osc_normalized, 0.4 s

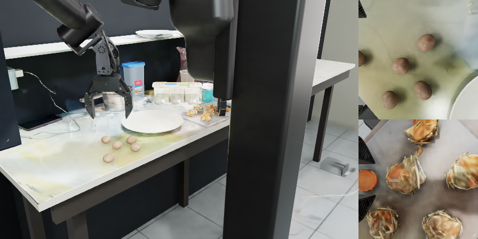R 143 -306 22, 0 0 -100, 71 -71 0, 41. L 196 248 118, 0 0 -100, -71 -71 0, 103. Camera -658 817 517, 64 -68 -36, -73 -69 1

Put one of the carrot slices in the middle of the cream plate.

[0.002, -0.003, -0.006, 0.000, 0.000, 0.000, 0.33, 0.012, -0.019, -0.040, 0.000, 0.000, 0.000, -0.87]
